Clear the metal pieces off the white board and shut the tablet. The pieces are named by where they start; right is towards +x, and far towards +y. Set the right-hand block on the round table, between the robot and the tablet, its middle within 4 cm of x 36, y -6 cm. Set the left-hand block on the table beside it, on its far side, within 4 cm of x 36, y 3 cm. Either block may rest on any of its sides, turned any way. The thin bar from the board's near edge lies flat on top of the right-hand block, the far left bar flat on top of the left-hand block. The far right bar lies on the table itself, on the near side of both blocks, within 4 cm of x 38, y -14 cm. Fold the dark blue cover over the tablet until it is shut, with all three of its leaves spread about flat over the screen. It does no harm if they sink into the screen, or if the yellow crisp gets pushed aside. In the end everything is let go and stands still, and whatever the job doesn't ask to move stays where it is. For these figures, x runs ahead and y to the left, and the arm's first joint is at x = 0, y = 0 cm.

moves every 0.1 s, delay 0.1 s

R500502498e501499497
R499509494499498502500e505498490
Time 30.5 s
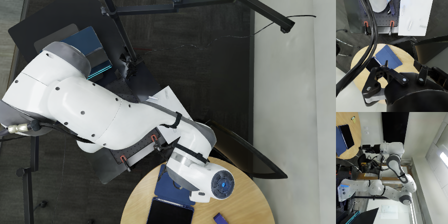C583 R519700213484599493579517559088e431594274

R498519486497495505500e512495479
R497532478496492508500e521494467
R497545472495489511500e531493455
R498558470494487513500e541495446
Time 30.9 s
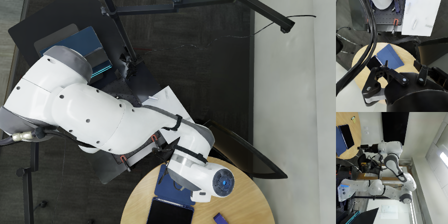C583 R517706209479597488573524564088e436593268

R498568470494484514500e550499442
R499576473494482515500e558505441
R498580476494479515500e563511445
R497581480494478515500e565516451
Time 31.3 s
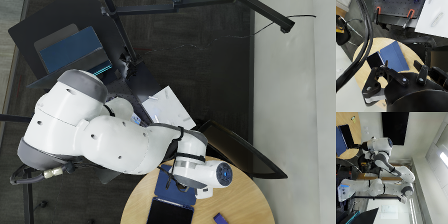C583 R515726201468592476555539574088e448594255

R495578485495478514500e564521459
R493572489497479512500e560523467
R493562492498481510500e552523475
R495548493498484508500e542521483
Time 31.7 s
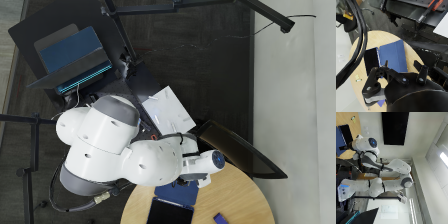C583 R512746198462586466534547582088e463598244

R498532493498489505500e530516490
R503516493498494502500e518510495
R506506493497497500500
R508500493497498499500
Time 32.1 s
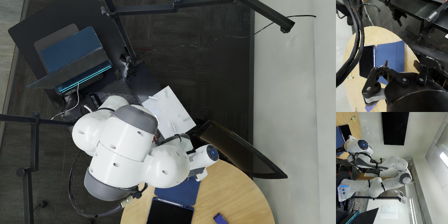C583 R509757198461584462520548585088e472602241

R507498493497499499500
R506498494
R505498494
R505499494
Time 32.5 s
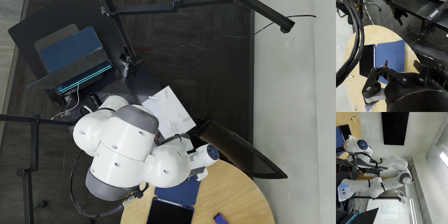C583 R510757198461584461520549585088e473603241

R505499494
R504499495
R503500495
R503500496
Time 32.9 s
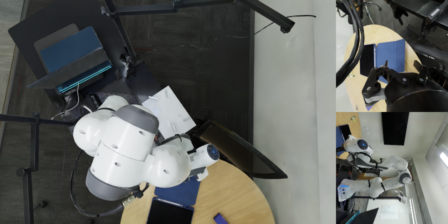C583 R510756197461583461520549585088e473603241

R503500496
R503500496
R503500496
R503500496
R502500497
R501500498
hold
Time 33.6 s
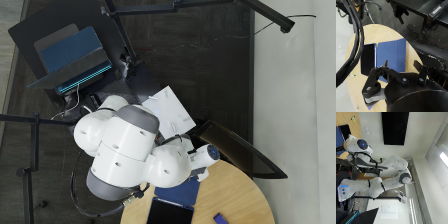C583 R511756197462583460520550584088e473603241

hold
hold
R499506496
R498512492
R497522487
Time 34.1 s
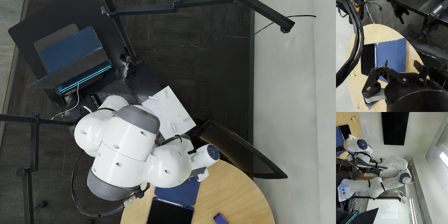C583 R511757196462583459520551584088e474603240

R497531484501501499500
R497530485
R498527488
R500518493502501499482
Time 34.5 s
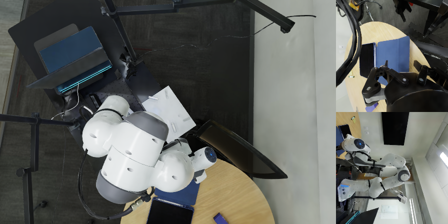C583 R509764191461582459520551584088e479607237

R502510496501501499482
R503505498501500499484
R502502499501500498494
hold
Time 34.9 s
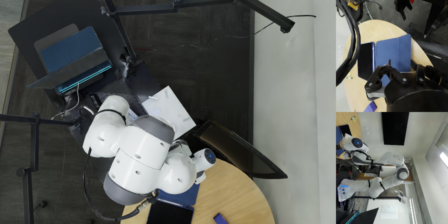C583 R509766190461582459520551584070e481609236

hold
hold
hold
hold
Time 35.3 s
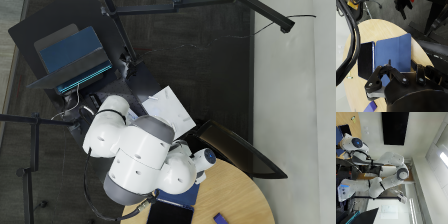C583 R510766190462583459520551584070e481609235

hold
R499500502
R498501501501500501480
R498501499501500501480
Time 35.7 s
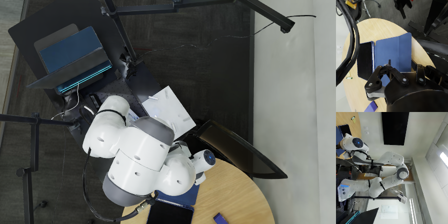C583 R510767190462583460522550584067e481609235

R497502497501500501462
R497502496501500501472
R498502496501499501464
R499502497500499501474
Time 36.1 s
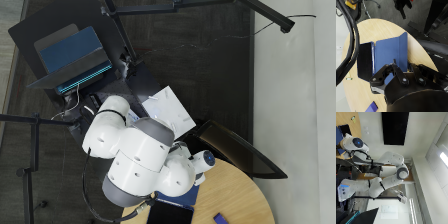C583 R509767189462584460522550584033e481609234

R500501498500499501472
R500501498500499501482
R501500499500499501491
R501500498
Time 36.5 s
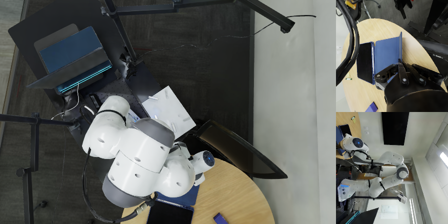C583 R509767189462584460522550584004e481610234

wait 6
R501497498
R500493498
R500483497501499500496
R500473496
R499461493502500500496
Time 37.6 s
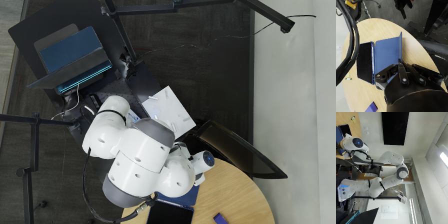C583 R509767188462584460521550584004e480609234

R497452491
R493447489504501500496
R490446489505500500496
R487449488506500499496
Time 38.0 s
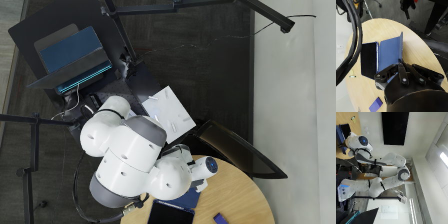C583 R510758183463584461521548585004e475605236

R485452487507500499496
R485459489507501499496
R486465490506501500496
R487474495505501500496
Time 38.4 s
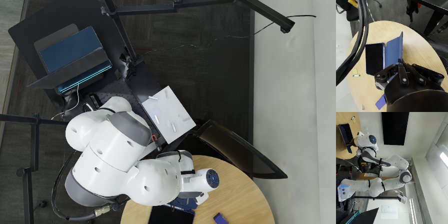C583 R508745176464587465522544587004e465600238

R489481500504501500496
R491487505503501501496
R492490508503501501496
R493492509503501501496
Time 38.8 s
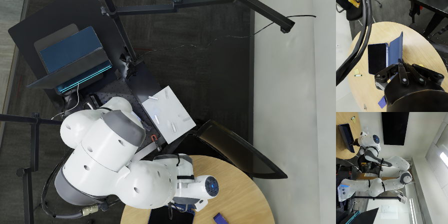C583 R507743174465587466521543588004e462599238

R493492509503501501496
R493492509503501501496
R493492509503501501496
R493492509503502501496
R493492509502502501496
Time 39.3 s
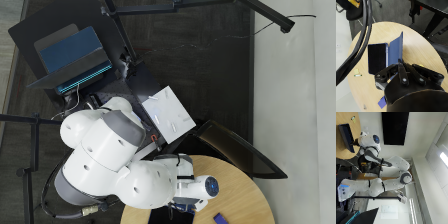C583 R507743174465587467521542588004e462599238

R493492509
R493491509
R493492509
R493492509
R493491509
R493491509
R493492509
R493492509
R493492509
R493492509
R493492509
R494492508
R495493508
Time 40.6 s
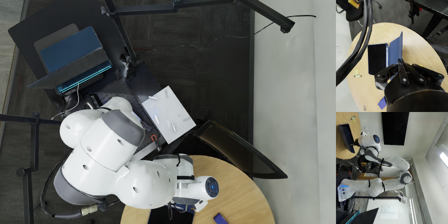C583 R506742174464588468522541588004e462598239

R497495507
R498497506
R499498505
R500499504
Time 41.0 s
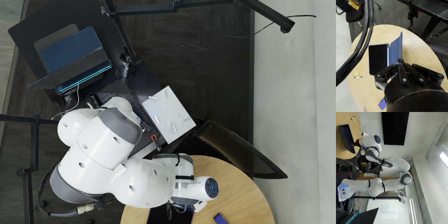C583 R506741175464588469523541588004e460598240

R500499504
R501499503
R501499502
hold
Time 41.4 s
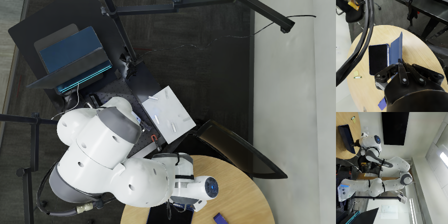C583 R505740176463588469523541588004e460597240

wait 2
R500497498502499499496
R499495494
R497488484505499498496
R494482474508499497496
R492478463510500497496
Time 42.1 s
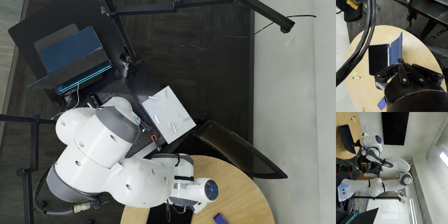C583 R505739175464589472522537590004e459597240

R491476454511500497496
R491479449511500497496
R491483447511500497496
R492488445511500497496
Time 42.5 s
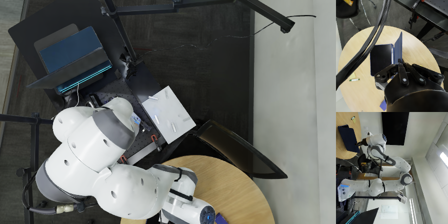C583 R501732164468593485523524594004e455597238

R492493442511500497496
R493501440511501497496
R493506437511501498496
R492512436511501498496
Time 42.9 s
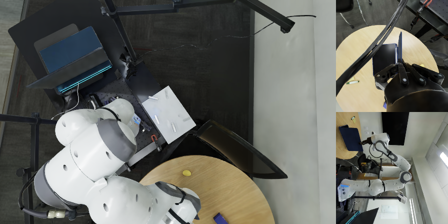C583 R498728152472596497524510597004e456599233

R492516435511500498496
R491522435511500498496
R491526434511500498496
R491531436511501498496
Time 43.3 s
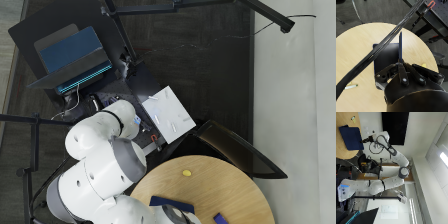C583 R495731142475596508524498597004e460603224

R492535437512501498496
R493541441512501498496
R493547444512501498496
R494553449512501498496
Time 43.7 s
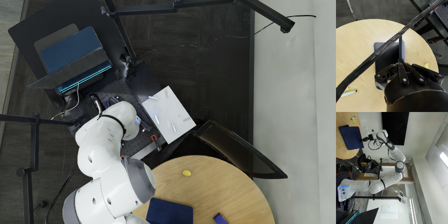C583 R492736129478595520523486596004e465613211

R494558454513501498496
R496560461513501498496
R497561467513501498496
R498559474510501498496
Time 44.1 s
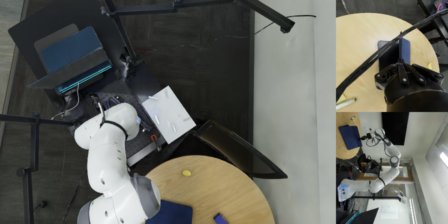C583 R490745119480593531523474594004e467626198

R499557479508501499496
R499549484505501499496
R499540487503501499496
R499530490
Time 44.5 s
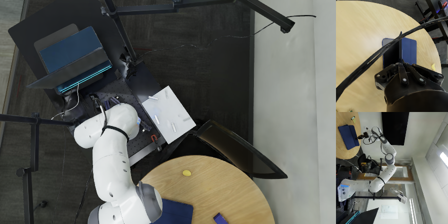C583 R490757115480591537521467592004e468639190

R498522491
R498518492501502500529
R498517492501503500529
R497518492501503500528
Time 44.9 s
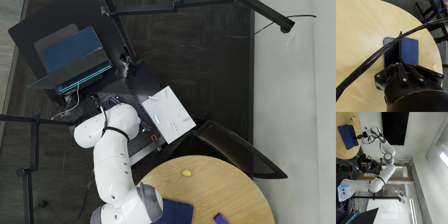C583 R491758115481590538521466592015e468641189

R494519491500503500518
R493520491500503501509
R492520491
R492520491
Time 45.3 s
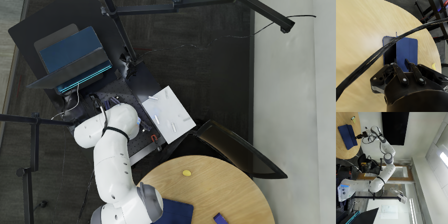C583 R492758115481590539521465591033e468642189

R492520491
R492520491
R493518492
R495515494
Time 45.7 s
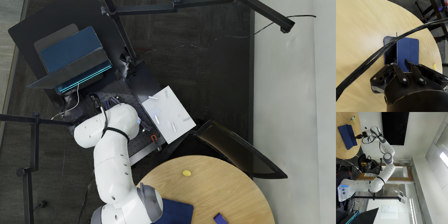C583 R490761114482590539522465591033e467644188

R498509496
R499503495496501500500
R500500492493501499500
R498500485487502496500
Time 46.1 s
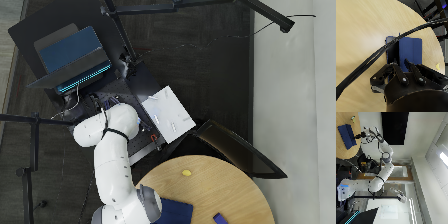C583 R490764113483590539522465591033e467647186

R496501481482503494500
R493503484479504492500
R493503489477504491500
R494502497479504491500
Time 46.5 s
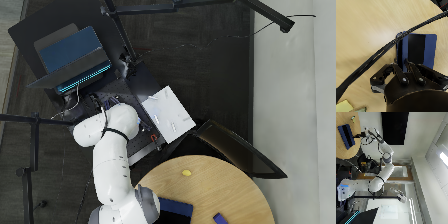C583 R489768102490597521523482596033e465643187

R495502504480503491500
R496502509485502492500
R496502512488501494500
R496500513493500496500
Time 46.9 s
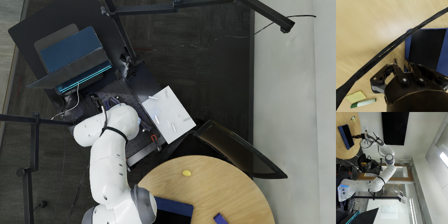C583 R489771098497600506525495597033e463638188

R497502513495499497500
R497502513497499498500
R497502513498498499500
R497502513
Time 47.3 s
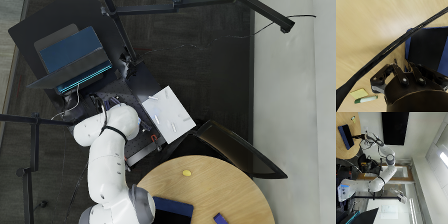C583 R489771098500600502526498597033e462636189

R497502513
R497502513
R497502513
R497502513
R497502513
R497496513
R497490513
R498472517
R498455520498499500500
R503452544499502501500
R508455569500506503500
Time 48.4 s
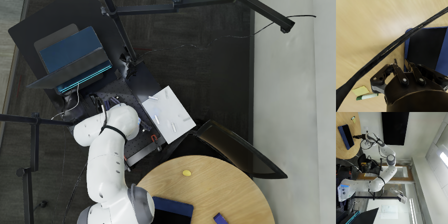C583 R489765099500600500526500597033e462632192

R511467594501509505500
R512476607501511506500
R509482609500512507500
R504484608499512507500
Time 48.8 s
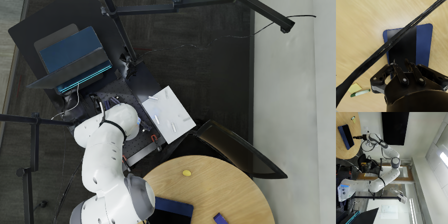C583 R497759122498600505536496593033e464620203

R500484606499513507500
R498484604498513506500
R498484603498513506500
R498485602498514505500
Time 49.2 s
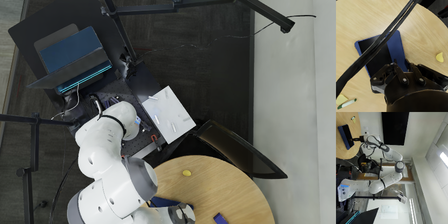C583 R501758146492599508547497588033e466611214

R498485601499514505500
R497486600499514504500
R496487600499515504500
R497488600499515503500
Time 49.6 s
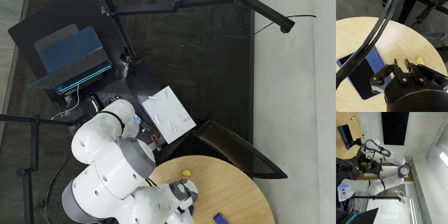C583 R505757176487598512561498579033e465604227

R497490601500516503500
R497491601501517502500
R496492600501518502500
R494493599501519502500
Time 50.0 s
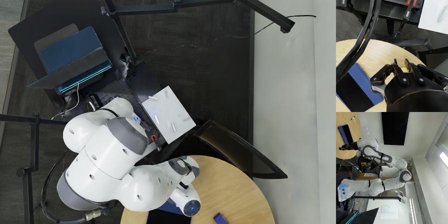C583 R508756200485597517572499570033e463600236

R491494598502519502500
R489495596502520502500
R487496592502520502500
R485498587501521502500
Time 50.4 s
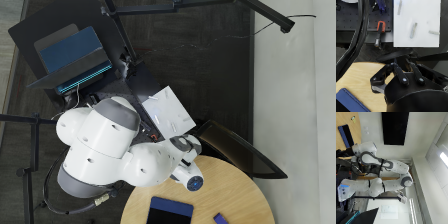C583 R511756232485595526585499553033e461597245

R483499574500519501500
R480500561499517501500
R479499541498513501500
R479499525497509500500
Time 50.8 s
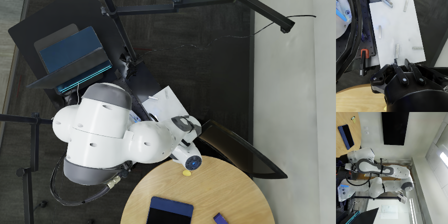C583 R511756252487594533592499540033e461596251

R481498510496506499500
R481498501496504499500
R481498497496503499500
R482498496496502499500
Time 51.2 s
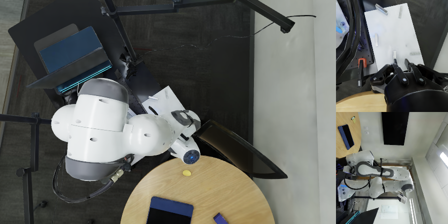C583 R511756258488593534594499535033e460596253

R482499496495502499500
R482499495495502499500
R482499496495502499500
R481498496496502500500
R481498496496501500500
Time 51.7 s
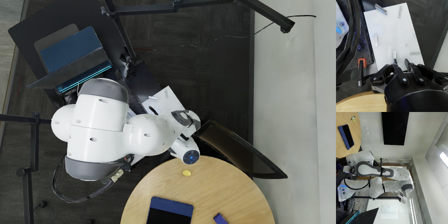C583 R511756258488593534594499534033e460596253

R481498496496501500500
R481498496496501500500
R481498496496501500500
R481498496496501500500
R482498496496501499500
R485499497496501499500
R490499499
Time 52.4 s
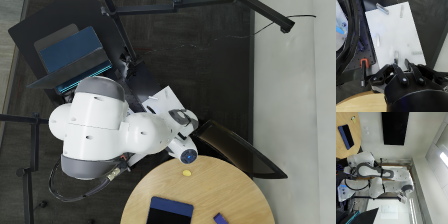C583 R508756257489594532594500534033e458595254

R494500499
R495501500
R496501500
R496502500
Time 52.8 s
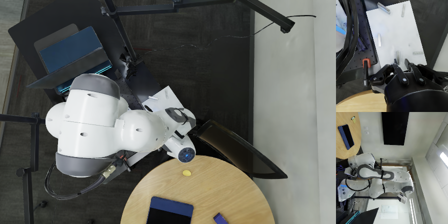C583 R507755257490595530594499533033e456595255

R496502500
R496502500
R496502500
R496502500
R496502500
R497501500
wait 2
